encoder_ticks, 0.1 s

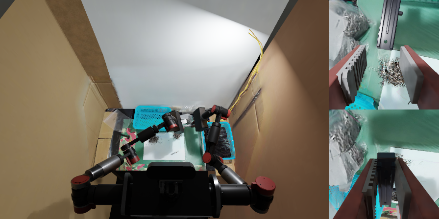R joints 145 -116 -54 -66 -24 105 72, 495 -161 134, 10 33 -94, -99 -7 -13, 14. L joints -131 -118 145 -57 -19 75 17, 488 -87 140, 23 -38 -90, -96 -22 -15, 30. Camera -96 9 1381, 50 2 -87, 1 -100 -2
3702,729,1430,1299,1771,3243,2870,14,555,706,3699,1399,1831,2905,2241,30

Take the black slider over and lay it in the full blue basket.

3656,719,1428,1172,1745,3266,2932,0,555,706,3699,1399,1831,2905,2241,30
